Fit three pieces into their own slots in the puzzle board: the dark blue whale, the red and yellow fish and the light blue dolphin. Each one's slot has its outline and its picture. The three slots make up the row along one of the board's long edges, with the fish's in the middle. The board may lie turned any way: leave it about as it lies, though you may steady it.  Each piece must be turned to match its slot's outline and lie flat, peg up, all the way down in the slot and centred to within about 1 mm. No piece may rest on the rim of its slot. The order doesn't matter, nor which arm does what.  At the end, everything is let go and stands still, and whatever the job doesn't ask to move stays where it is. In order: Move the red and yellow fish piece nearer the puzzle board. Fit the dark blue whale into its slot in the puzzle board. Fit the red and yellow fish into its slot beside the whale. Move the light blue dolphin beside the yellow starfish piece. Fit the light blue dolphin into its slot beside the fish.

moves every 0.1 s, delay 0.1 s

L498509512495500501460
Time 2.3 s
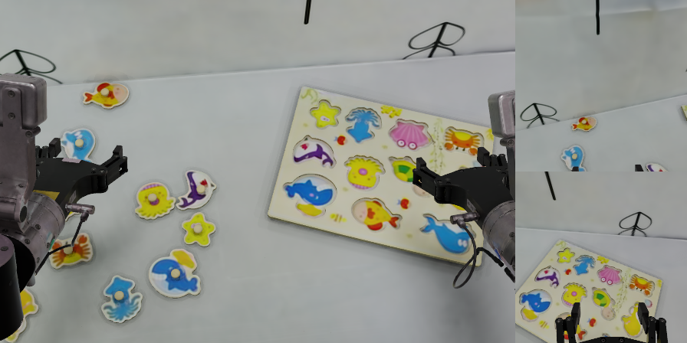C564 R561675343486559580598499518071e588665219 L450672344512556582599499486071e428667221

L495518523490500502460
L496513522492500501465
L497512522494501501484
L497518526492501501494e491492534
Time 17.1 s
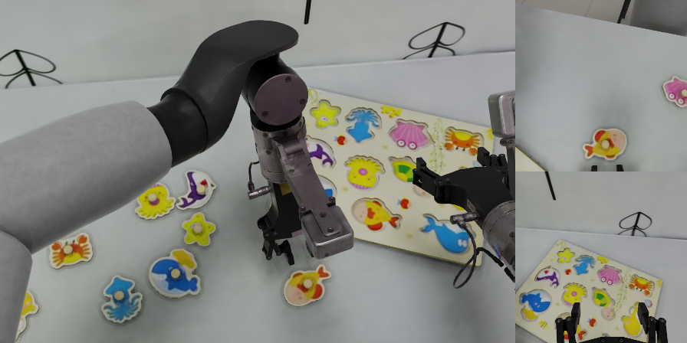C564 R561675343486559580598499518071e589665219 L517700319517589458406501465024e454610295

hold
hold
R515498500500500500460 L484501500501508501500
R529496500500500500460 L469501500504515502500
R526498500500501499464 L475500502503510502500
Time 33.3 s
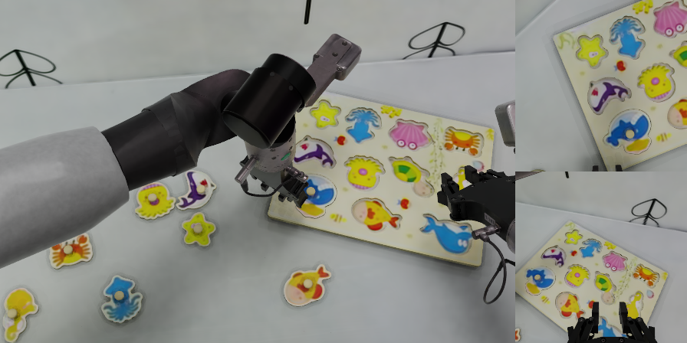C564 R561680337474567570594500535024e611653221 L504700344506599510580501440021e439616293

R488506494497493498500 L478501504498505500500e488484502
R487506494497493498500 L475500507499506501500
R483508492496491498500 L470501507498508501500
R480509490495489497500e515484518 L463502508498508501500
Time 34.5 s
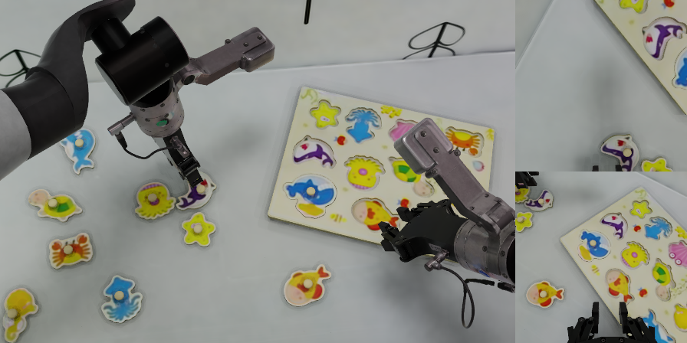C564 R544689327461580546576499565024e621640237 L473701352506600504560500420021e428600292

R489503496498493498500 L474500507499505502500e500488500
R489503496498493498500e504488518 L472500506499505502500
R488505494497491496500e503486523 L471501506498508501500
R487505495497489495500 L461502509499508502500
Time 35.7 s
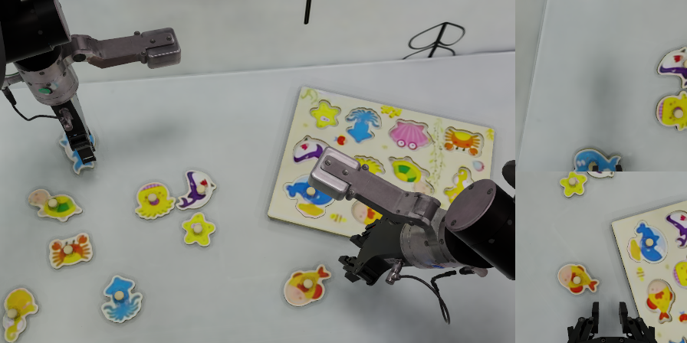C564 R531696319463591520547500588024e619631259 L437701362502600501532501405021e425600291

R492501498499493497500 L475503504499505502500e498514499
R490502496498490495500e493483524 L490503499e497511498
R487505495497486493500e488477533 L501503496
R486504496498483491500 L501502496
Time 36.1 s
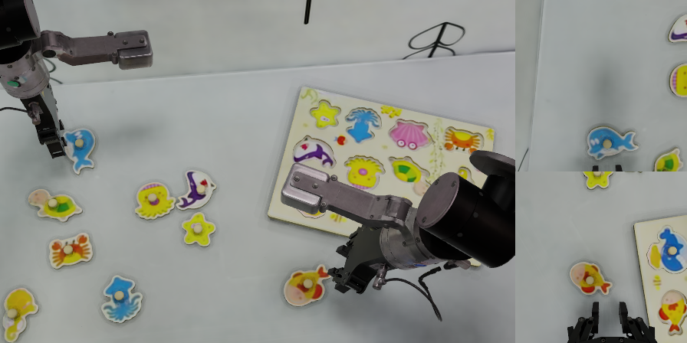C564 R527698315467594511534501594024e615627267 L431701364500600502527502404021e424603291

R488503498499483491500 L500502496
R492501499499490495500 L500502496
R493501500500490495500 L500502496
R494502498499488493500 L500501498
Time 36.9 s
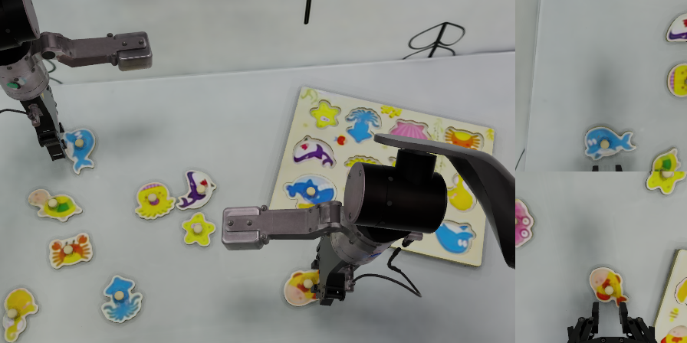C564 R521701312484599499499501600024e602613285 L431702363500600500527500404021e424603290

R496500501501489494500
R497500500501486492500
R497499500502483490500
R498499501503483490500e472473517
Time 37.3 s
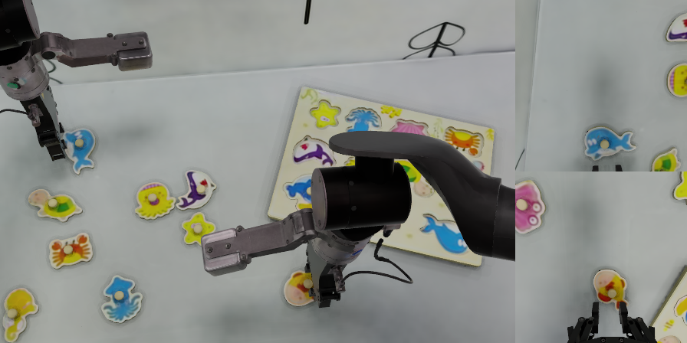C564 R520702312493600498484500599024e596608290 L431702363500600500527500404021e424603290

R499499502502490494500e482482510
R500498503501496498500
R501499502
hold
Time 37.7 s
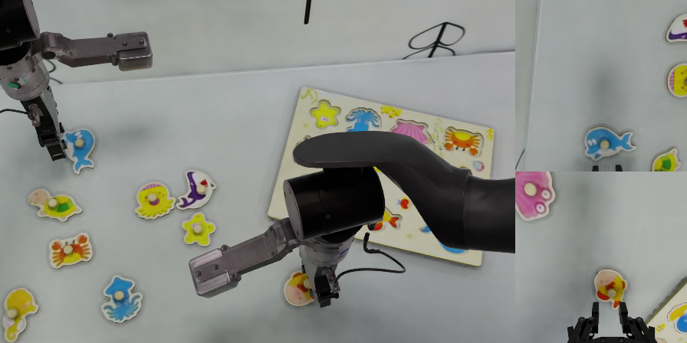C564 R520701312500600500472500596024e589602293 L431702363500600500527500404021e424603291

hold
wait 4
R498507501
R497513502
R497516501
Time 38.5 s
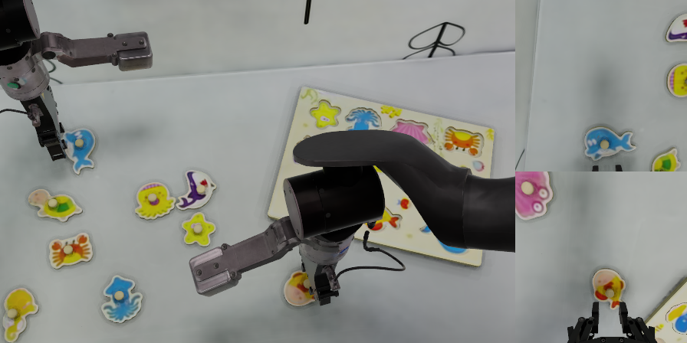C564 R520703313500600500472500596024e589603294 L431702363500600500527500404021e424603291

R498511500
R499509499
R499508499
R499509499
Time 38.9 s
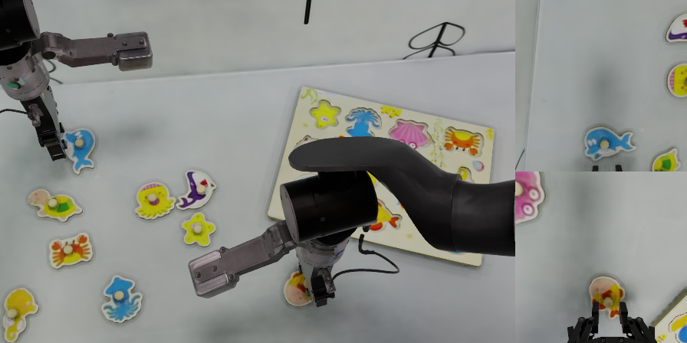C564 R519707313500600500472500596024e587606294 L431702363500600500527500404021e424603291

R499509499
R499509499
R499509499e495500502
R499506499e495498502
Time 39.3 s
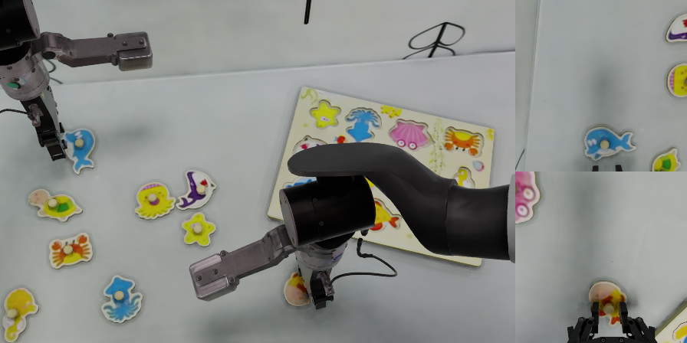C564 R519710313499600500472500596024e587607294 L431702363500600500527500404021e424603291

hold
hold
hold
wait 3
R500500500500500500476
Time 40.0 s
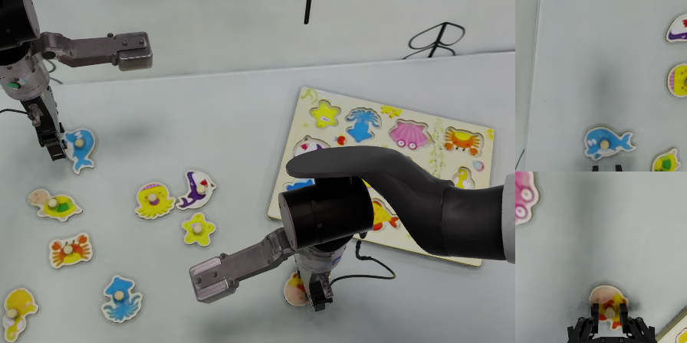C564 R519711313500600500472500596024e586606294 L431702363500600500527500404021e424603291

R500500500500500500476
R500500500500500500485
R500500500500500500490
R500500500500500500490
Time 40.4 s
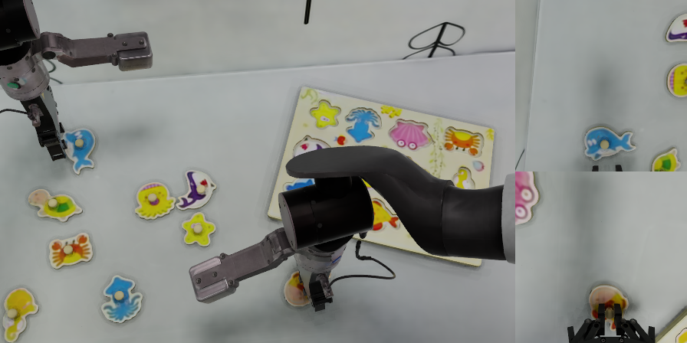C564 R519711313500600500472500596011e586606294 L431702363500600500527500404021e424603291

R500500500500500500490
R500494500
R500488500
R500479500
R500472500
R500480501
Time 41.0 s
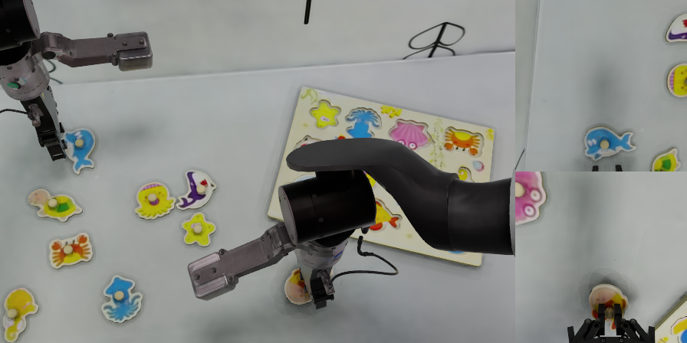C564 R519704313500600500472500596011e587603294 L431702363500600500527500404021e424603291

R500492501
hold
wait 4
R511500510500508500490
R522500520500516500490
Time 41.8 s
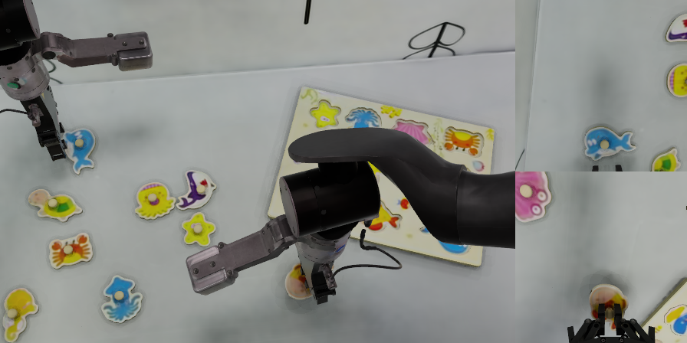C564 R520701314500600500475500597011e589601294 L431702363500600500527500404021e424603291

R519501519500513500490
R519501518500512500490
R523501521500515500490
R521502520501513500490
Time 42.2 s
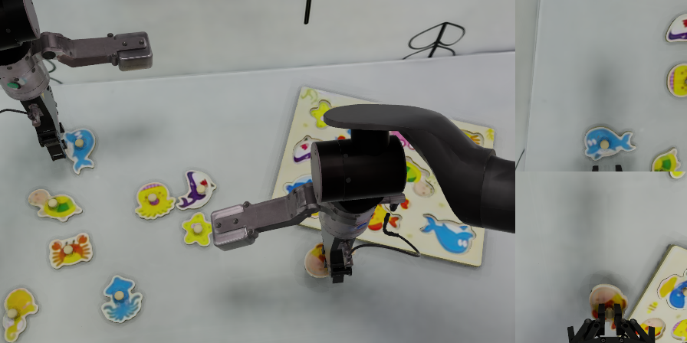C564 R527701321500600500492500600011e592602292 L431702363500600500527500404021e424603291

R520502519500514500490
R522501520499518500490e506500497
R517501516500513500490e503497499
R516501515501512499490
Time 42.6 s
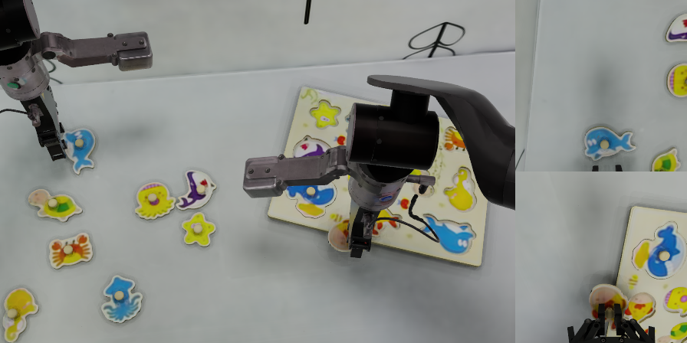C564 R536702329500600499515501599011e596603290 L431702363500600500527500404021e424603291

R516502515501515499490
R514502513501512500490
R510504508500511501490
R510505508500513500490e500504499
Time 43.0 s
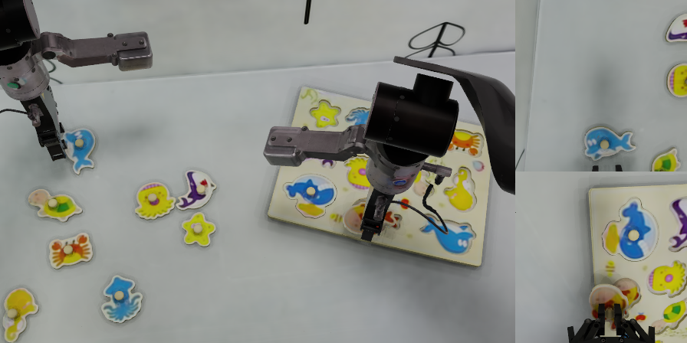C564 R540702334500600501530500595011e597605290 L431702363500600500527500404021e424603291

R510506508499513500490e499502500
R507504506500507499490
R504504505501508499490
R502506502500511500490
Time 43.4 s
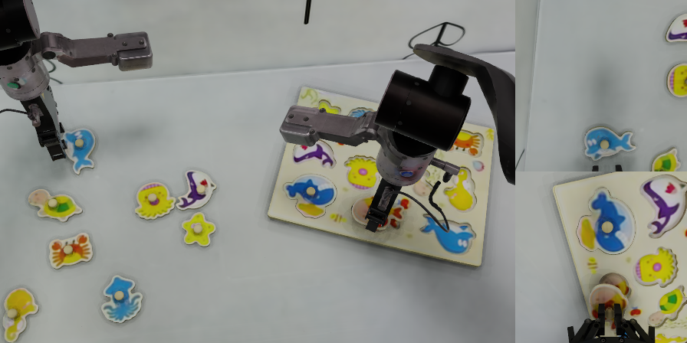C564 R543703337500600501544499590011e598606289 L431702363500600500527500404021e424603291

R504508502499513500490e499505500
R504506502500508500490e497495502
R503504503501510499490
R501503503501516499490
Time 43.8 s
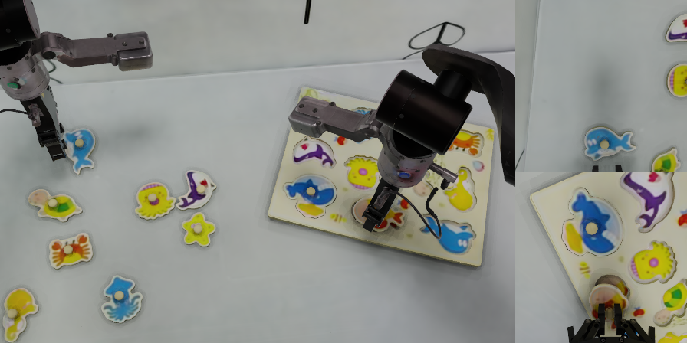C564 R544705337500600500557500582011e598608289 L431702363500600500527500404021e424603291

R501505501500511500490
R502506500
R501505500e495491504
R501503500e495490504
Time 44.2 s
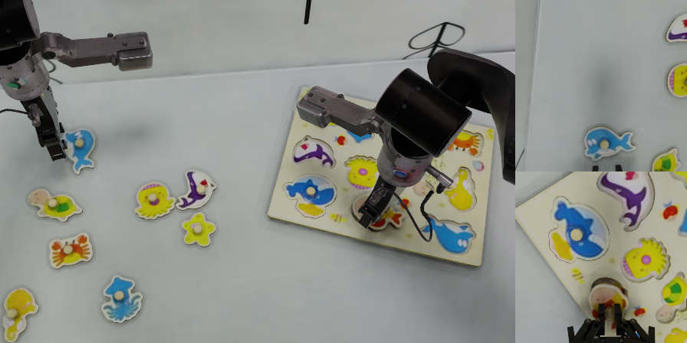C564 R544707337499600500567501574011e597608289 L431702363500600500527500404021e424603291

R502499503
R501500502
hold
hold
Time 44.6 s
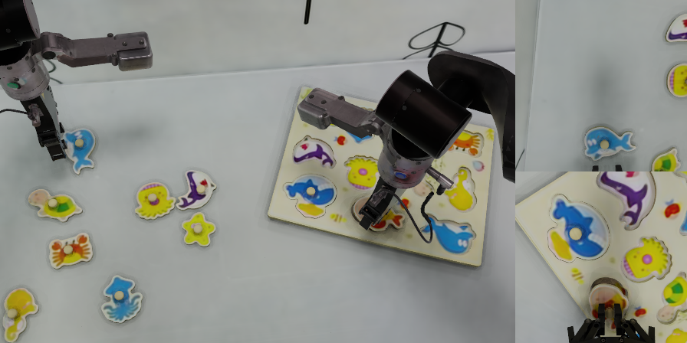C564 R544707337500600500567500575011e596606290 L431702363500600500527500404021e424603291

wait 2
R500501501
R499503502500498500490
R499504501e492489505
R500503500e491486506
R503501502
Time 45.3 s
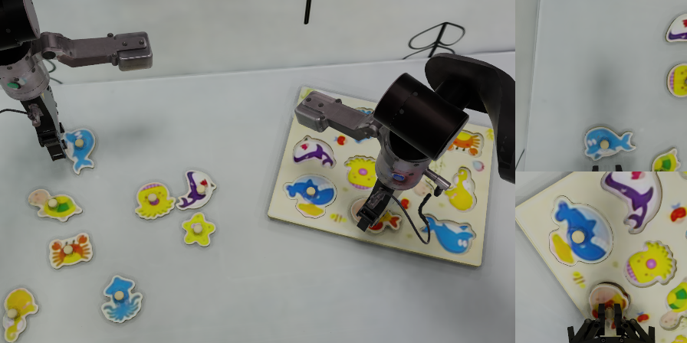C564 R544708338499600500565501576011e595604291 L431702363500600500527500404021e424603291

R502502502
R500503501
R499504500e490489505
R499503499e491489505
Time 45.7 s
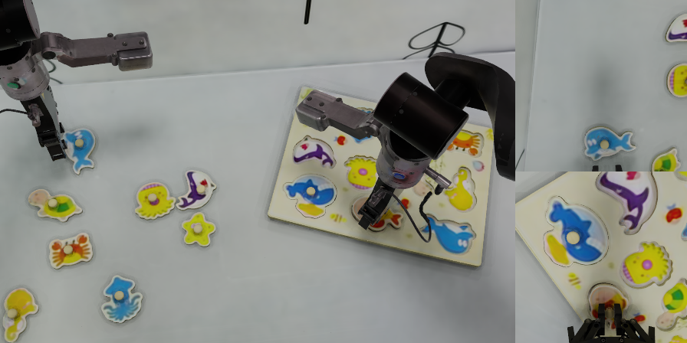C564 R543709338499600500566501575011e593602292 L431702363500600500527500404021e424603291

R502500500
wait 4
R499500500
hold
Re495494502
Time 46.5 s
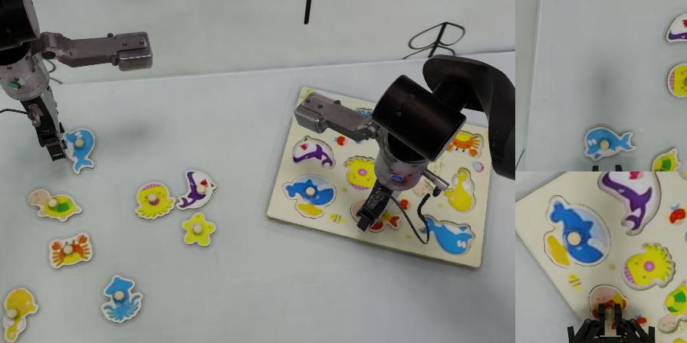C564 R543709338500600500565500576011e591599293 L431702363500600500527500404021e424603291

Re495494502
hold
hold
hold
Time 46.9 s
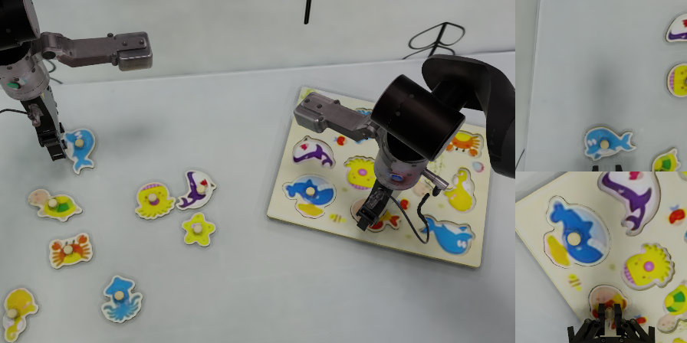C564 R544709338500600500565500576011e590598293 L431702363500600500527500404021e424603291

hold
hold
hold
hold
hold
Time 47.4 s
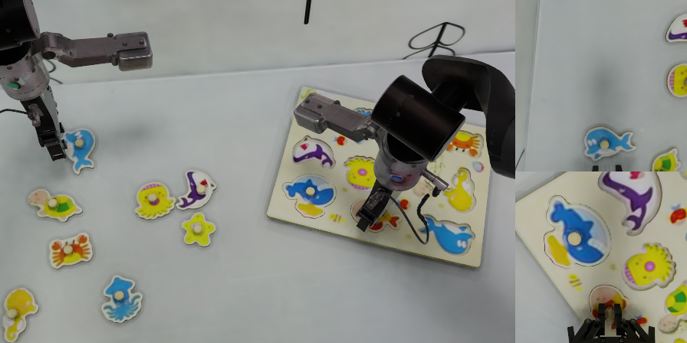C564 R544709338500600500565500576011e590598293 L431702363500600500527500404021e424603291

R500499500500499500514
R500499500500499500511
R500492501500500499509
R500486500e498484501
R501478498e502478498
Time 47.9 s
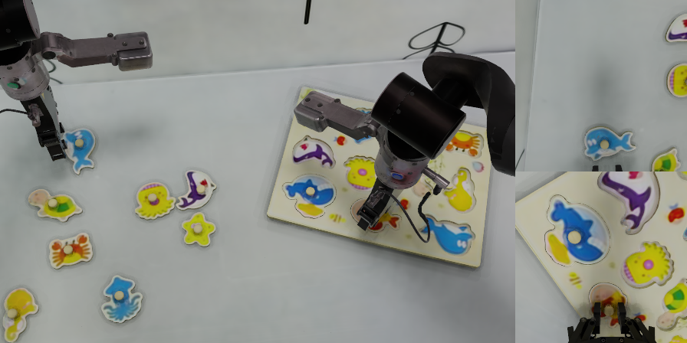C564 R543707338500600500566500575021e591596293 L431702363500600500527500404021e424603291

R505474497
R505483498
R503494500
hold
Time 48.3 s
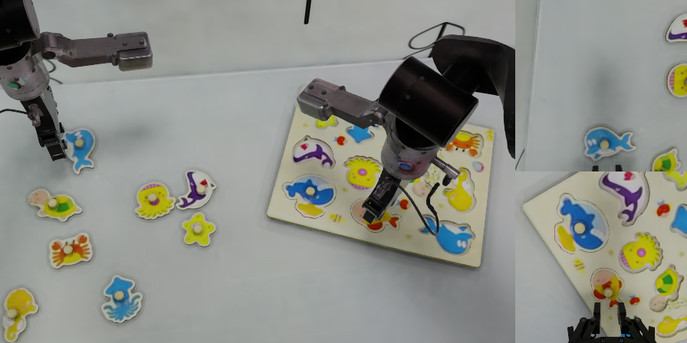C564 R544700337500600500565500576021e592590292 L431702363500600500527500404021e425604291

hold
L506506502500503500500
L511510503500505500500
L513512502499505500500
L509509502499504500500
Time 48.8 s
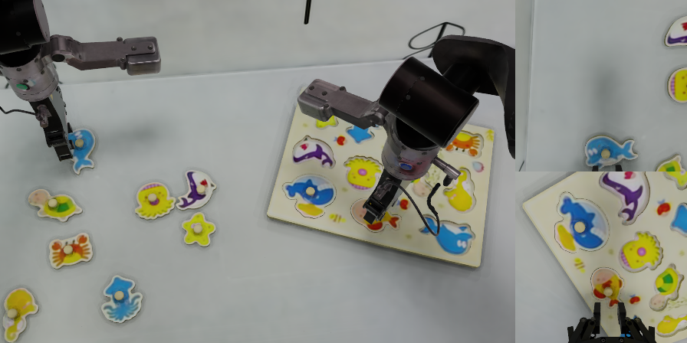C564 R545700337500600500565500576021e592590292 L434705364500600500522500403021e427606291

L505506501
L501506500
L500507500
L501508499500501500500
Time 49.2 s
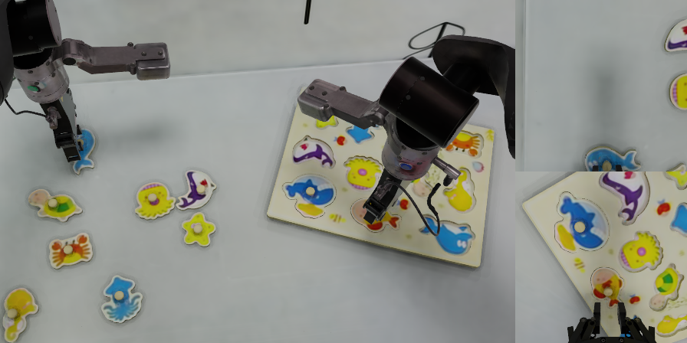C564 R545700337500600500565500576021e592590292 L435707365500600500520500402021e431609292

L501508499
L500508500
L500506501
L501503501
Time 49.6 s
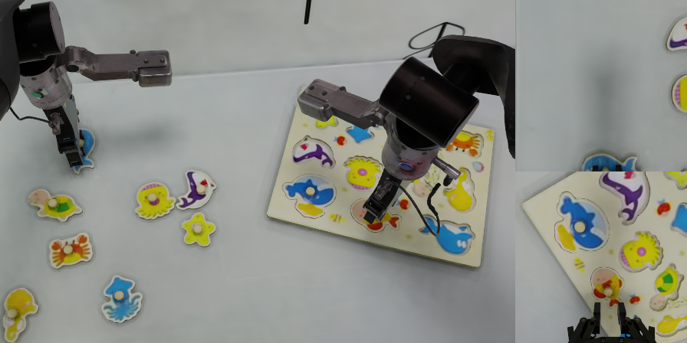C564 R545700337500600500565500576021e592590292 L436710364500600499520499402021e432611292

hold
hold
hold
hold
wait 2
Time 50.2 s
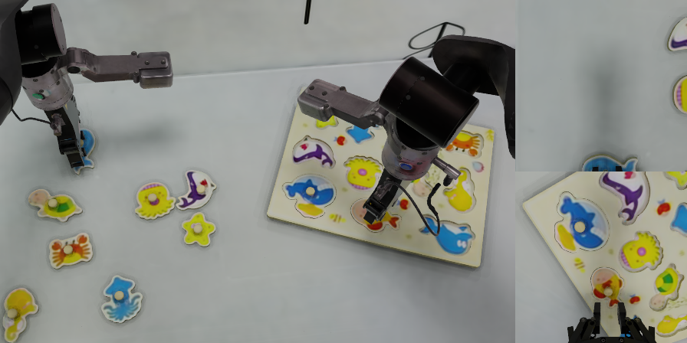C564 R545700337500600500565500576021e592590292 L436710365500600500520500402021e432611292

hold
hold
L500500500500501500479
L500500500500501500479
L499500500500500500488
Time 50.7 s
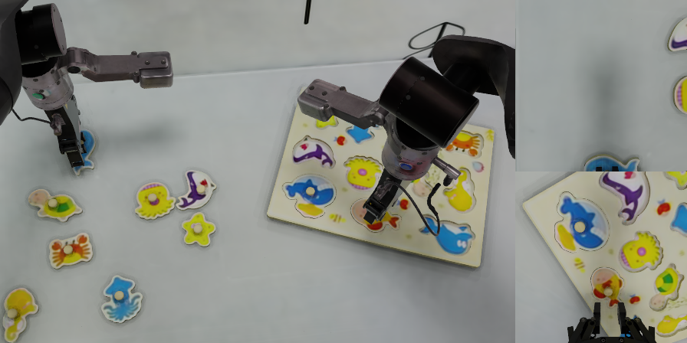C564 R545700337500600500565500576021e592590292 L436710365500600500519500402011e432611292

L499500500500500500490
L499500500500500500490
L499500500500500500490
L499494500
L500488500
L499478501
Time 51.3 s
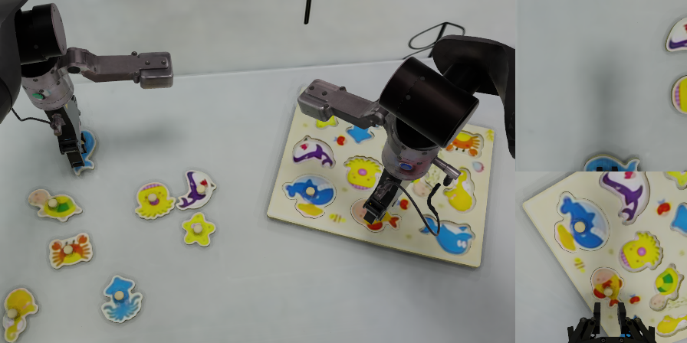C564 R545700337500600500565500576021e592590292 L436709364501600500519500402011e431609292

L499471501
L498479501
L499491500
L499499498
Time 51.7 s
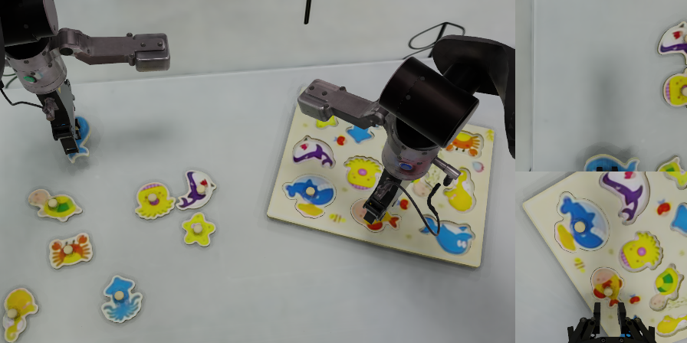C564 R545700337500600500565500576021e592590292 L436701365501600501519501402011e428604292

L499500498
L499500498
L500500497
hold
hold
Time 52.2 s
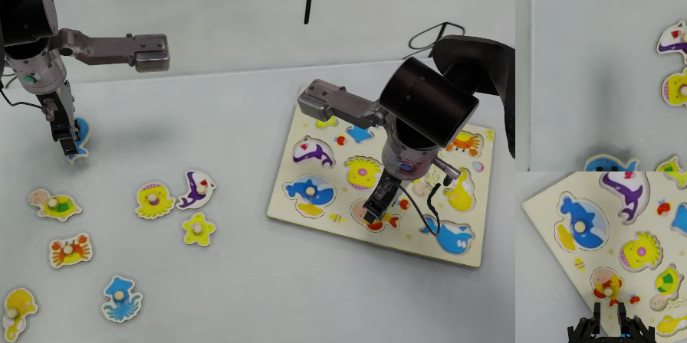C564 R545700337500600500565500576021e592590292 L436702365501600500519500402011e428604292

hold
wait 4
L512500491500508500490
L524500482500515500490
L521500487500512500490
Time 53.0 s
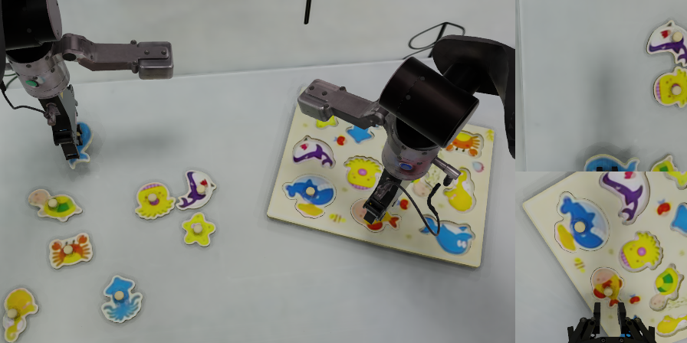C564 R545700337500600500565500576021e592590292 L438702362500600499512499401011e427602291

L521499488501510500490
L525499484501512500490
L531499479500514499490
L530500480501514500490e493496497
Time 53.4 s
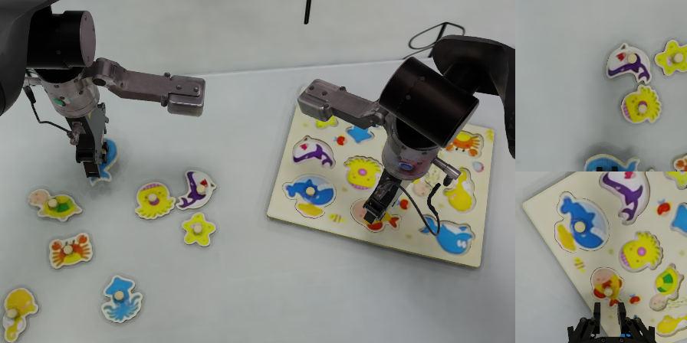C564 R545700337500600500565500576021e592590292 L450701354500600499493499400011e424597290

L531500480501514500490e494498498
L532500481500512498490
L530500482501513498490
L531499482501515499490
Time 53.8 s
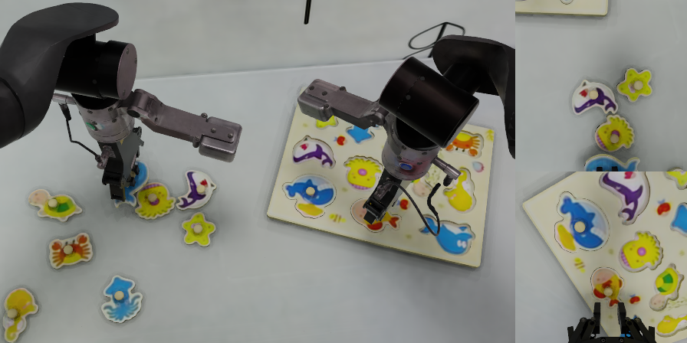C564 R545700337500600500565500576021e592590292 L460702347499600499475499403011e423595290

L527499484501514499490
L527499484501514499490
L529500482501516500490
L525500485500513499490
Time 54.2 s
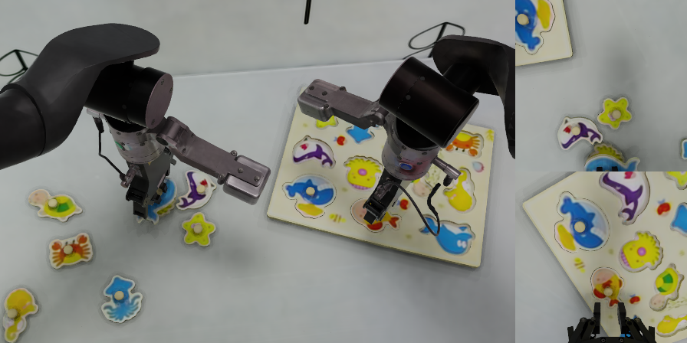C564 R545700337500600500565500576021e592590292 L471701339499600499456499410011e424594291

L525500485500514499490e505502502
L528500483501517499490
L524501483499512499490
L522500485500512499490
